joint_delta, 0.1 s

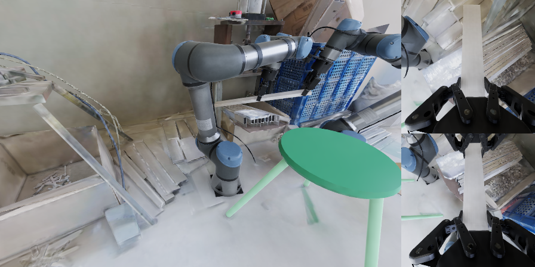R joints -18 -46 -112 -96 88 8, 210 -133 389, 13 25 -96, 89 -46 0, 60. L joints 25 -103 99 -78 -81 -130, 310 53 333, 9 17 -98, 89 -46 0, 59. Camera -537 519 667, 83 -12 -54, -15 -99 0

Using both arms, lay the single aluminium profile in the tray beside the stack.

R476513495493506481460 L494520486494499497460
